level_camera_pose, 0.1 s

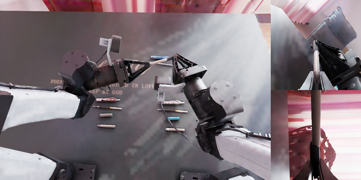R 109 383 276, -33 3 94, -1 -100 2, 9. L 13 380 255, 95 2 30, 21 -75 -63, 9. Camera 557, -3 91 42, 100 3 0
R527596319467503594499400502009 L503595314595502530521425437009

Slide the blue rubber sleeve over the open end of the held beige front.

R527596319467502594500400502006 L503595314595502530521425437000
